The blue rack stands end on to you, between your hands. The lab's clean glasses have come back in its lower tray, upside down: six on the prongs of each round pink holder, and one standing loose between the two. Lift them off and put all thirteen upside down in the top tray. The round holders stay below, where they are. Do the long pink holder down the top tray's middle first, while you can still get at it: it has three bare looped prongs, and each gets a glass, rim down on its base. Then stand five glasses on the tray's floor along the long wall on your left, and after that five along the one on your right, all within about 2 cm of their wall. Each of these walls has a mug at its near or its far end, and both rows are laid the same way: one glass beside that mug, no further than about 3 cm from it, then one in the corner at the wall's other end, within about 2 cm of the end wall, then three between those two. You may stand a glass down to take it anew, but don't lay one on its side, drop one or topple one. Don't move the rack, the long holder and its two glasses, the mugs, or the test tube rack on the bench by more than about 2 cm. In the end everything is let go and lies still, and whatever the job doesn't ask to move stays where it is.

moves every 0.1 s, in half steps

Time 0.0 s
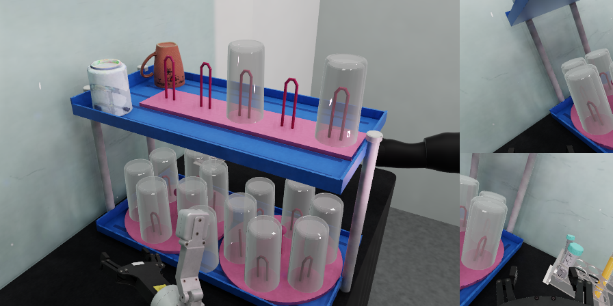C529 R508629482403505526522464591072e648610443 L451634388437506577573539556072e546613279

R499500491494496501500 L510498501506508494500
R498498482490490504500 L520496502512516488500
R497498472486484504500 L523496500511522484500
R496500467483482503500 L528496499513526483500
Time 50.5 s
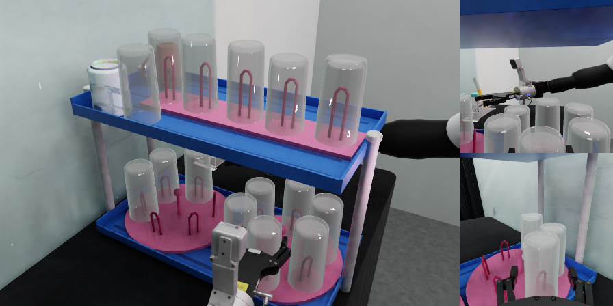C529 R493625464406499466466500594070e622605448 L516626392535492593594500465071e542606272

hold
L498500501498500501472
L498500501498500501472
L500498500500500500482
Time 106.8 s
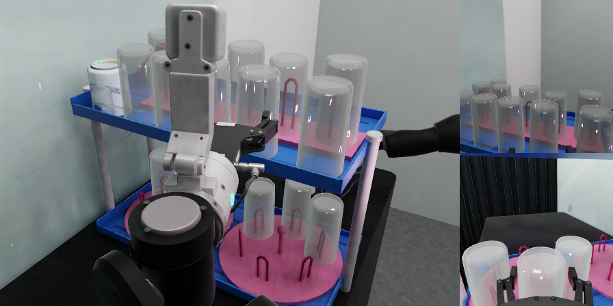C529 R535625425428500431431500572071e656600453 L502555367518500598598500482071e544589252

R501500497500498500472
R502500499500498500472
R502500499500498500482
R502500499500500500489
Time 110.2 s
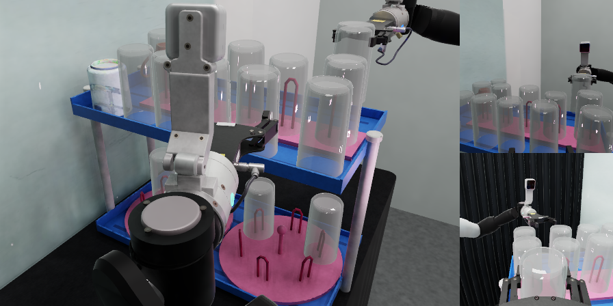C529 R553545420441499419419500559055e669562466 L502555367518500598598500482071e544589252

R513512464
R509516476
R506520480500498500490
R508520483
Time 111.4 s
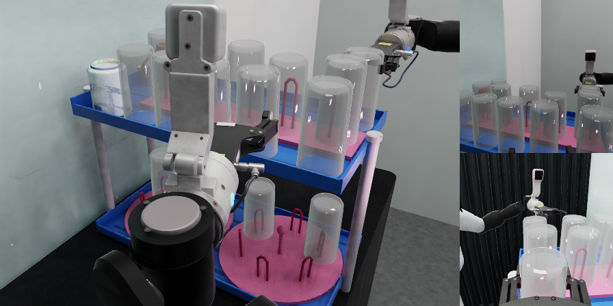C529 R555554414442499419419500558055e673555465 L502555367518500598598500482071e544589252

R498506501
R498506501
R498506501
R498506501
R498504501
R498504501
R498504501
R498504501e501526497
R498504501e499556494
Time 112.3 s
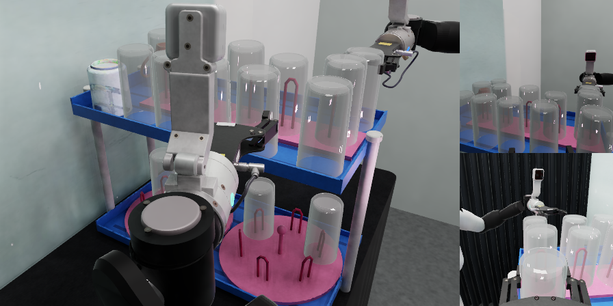C529 R555554414442500419419499558055e673558465 L502555367518500598598500482071e544589252

R499504503e496572490
R499504503e493572488
R501504502e489570486
R501504502e486566485
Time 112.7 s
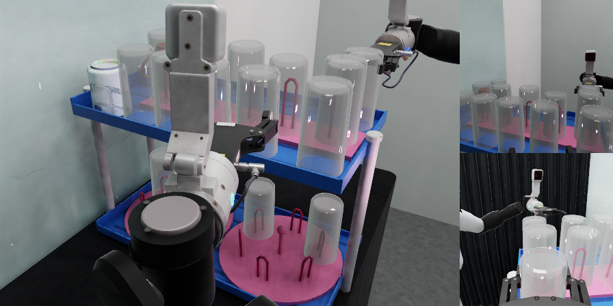C529 R555554414442499419419500558055e672572463 L502555367518500598598500482071e544589252

R501504502
R500504500
R500504500
R500504500
R500504500
R500504500
R500504500
R500504500
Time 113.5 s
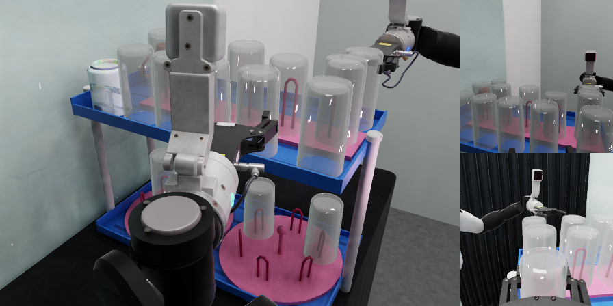C529 R555554414442499419419500558055e671576462 L502555367518500598598500482071e544589252

R500504500502500499518
R500504500502500499518
R500500500500500500514
R500498500
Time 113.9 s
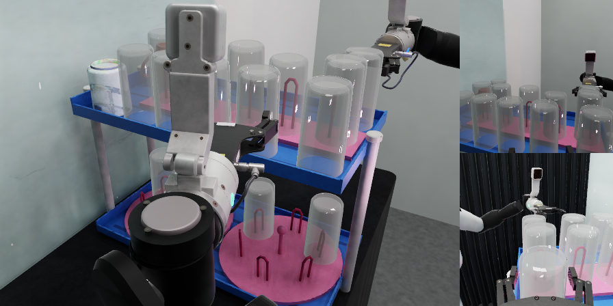C529 R555555414441500419419500559071e671576462 L502555367518500598598500482071e544589252

R512498516
R522498531
R531512539500502500500
R538526542500504500500
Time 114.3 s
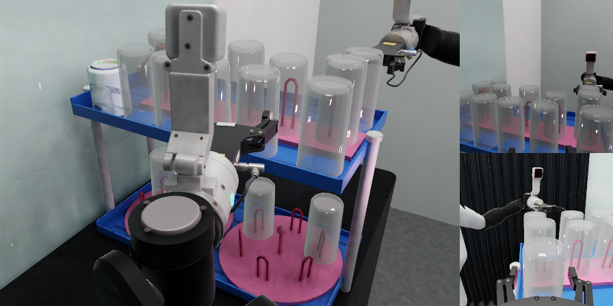C529 R560556420441500419419499559071e675576459 L502555367518500598598500482071e544589252

R536544532499506498500
R533554522499508498500
R528560511498508501500
R524562504498508501500e538516458
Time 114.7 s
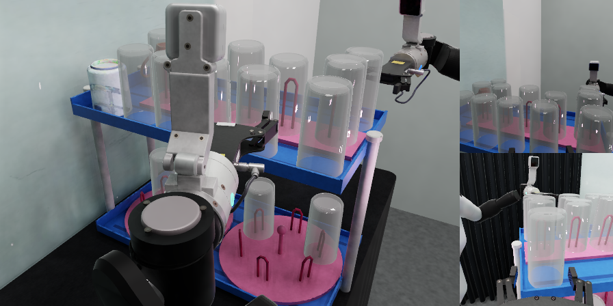C529 R566568424437500422422499563071e682583450 L502555367518500598598500482071e544589252

R518564498497510499500e536504464
R512570497499510498500
R503570498500510500500
R498568497498510501500
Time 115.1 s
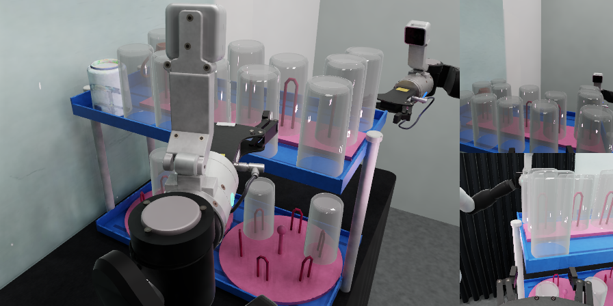C529 R568582424432500426426499568071e687585444 L502555367518500598598500482071e544589252

R493566493497512499500e516498483
R490568492497512499500e513492490
R490570487499510498500
R485568488499510498500
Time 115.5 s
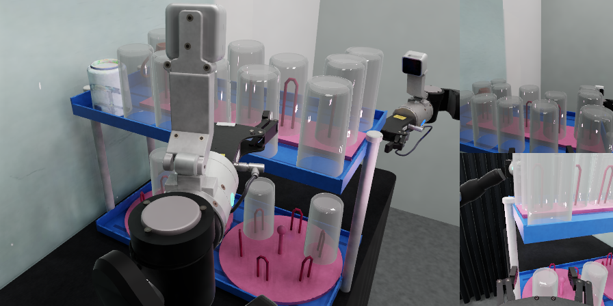C529 R566596422427500432432499573071e689586441 L502555367518500598598500482071e544589252

R484566486497510499500
R481564488498510501500
R481562488498510501500
R479558489498510501500
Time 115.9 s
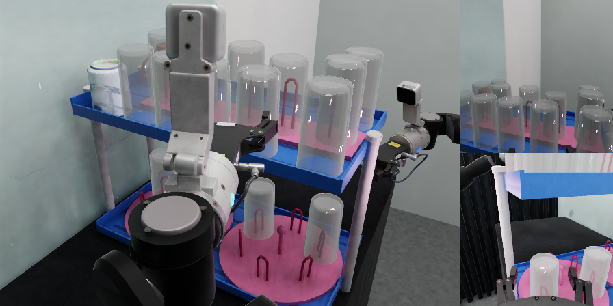C529 R563610419423500437437500577071e688591437 L502555367518500598598500482071e544589252

R487534494500508500500
R487528494500506500500
R487534494501506502500
R487534494498508501500
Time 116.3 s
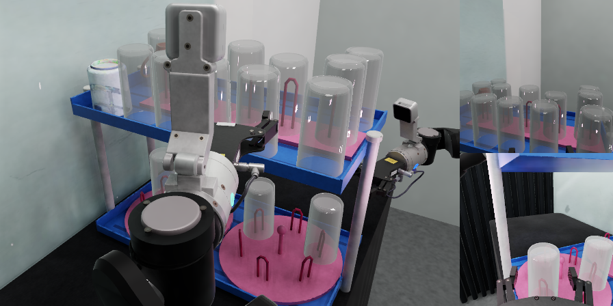C529 R561618417420501440440500580071e687595434 L502555367518500598598500482071e544589252

R489522497498506501500
R492516498
R491516501501504502500
R491516501
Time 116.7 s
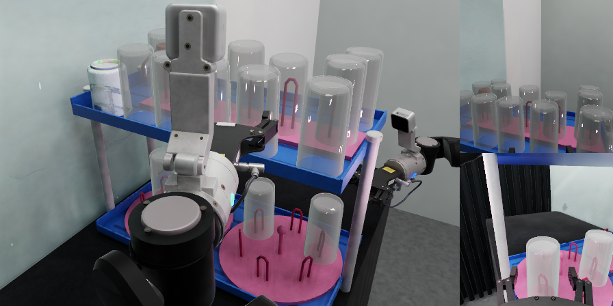C529 R560622416419500441441500581071e686597432 L502555367518500598598500482071e544589252

R493512500500504500500
R493510500
R493510500498504501500
R493512500
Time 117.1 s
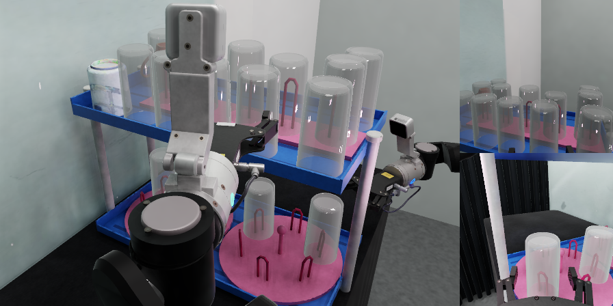C529 R559625415418500443443501582071e685599431 L502555367518500598598500482071e544589252

R494508501
R495502503
R497498502
R497498502
R498498504
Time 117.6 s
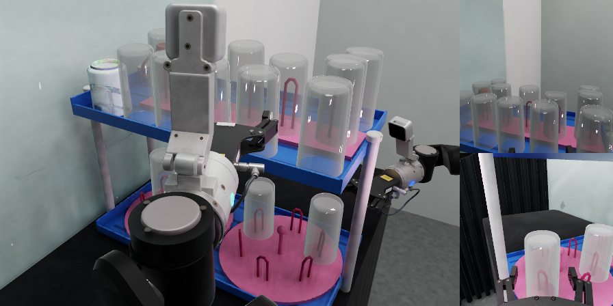C529 R558626415418500443443501582071e684600431 L502555367518500598598500482071e544589252

R498498501
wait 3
R486498492
R473498484
R466498476
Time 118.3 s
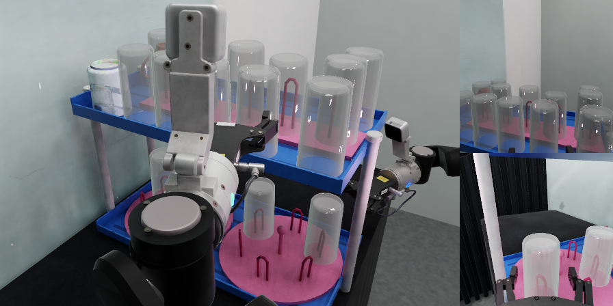C529 R555626413417500444444500583071e682602430 L502555367518500598598500482071e544589252

R466498476
R470498478
R480498487
R485498491
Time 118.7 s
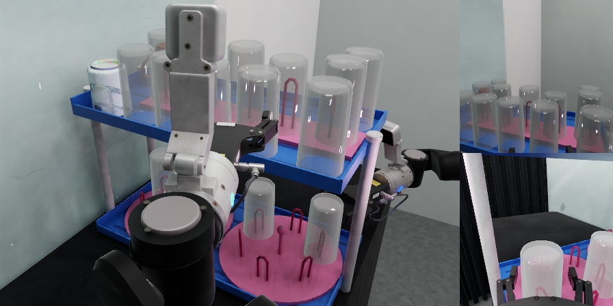C529 R549625410418500443443500582071e679605429 L502555367518500598598500482071e544589252

R486500490
R486502490
R488500491
R488500491
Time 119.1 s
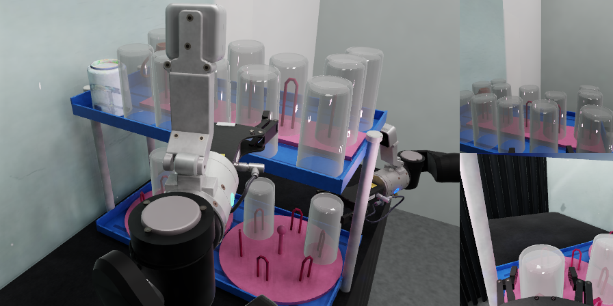C529 R547625408417500443443500583071e677606429 L502555367518500598598500482071e544589252

R488502491
R490502492
R495502496
hold
